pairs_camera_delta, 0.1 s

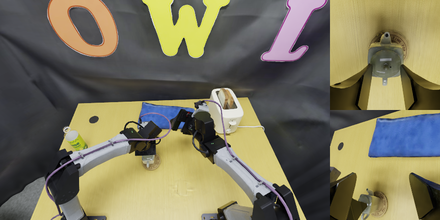R 71 58 809, -37 -44 81, 85 19 49, 87. L -88 209 857, 5 21 98, 100 -6 -3, 46. Camera 885, -2 -65 -76

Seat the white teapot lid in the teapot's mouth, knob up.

R: position x=+0 y=+0 z=+0 rotation rx=+0.1 ry=+0.0 rz=+0.1 grip=+1 | L: position x=+0 y=+0 z=+0 rotation rx=+0.1 ry=-0.1 rz=+0.0 grip=+40
